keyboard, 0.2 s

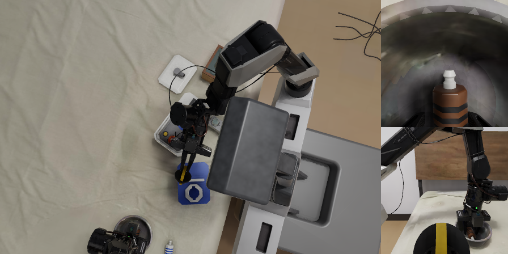R -18 826 17, -26 34 -90, -96 0 28, 8. L -203 1044 -211, -1 100 0, 96 1 -28, 39. Camera 1062, 0 98 18, 100 0 0

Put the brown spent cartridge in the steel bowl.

R> x8 L> a1 r12
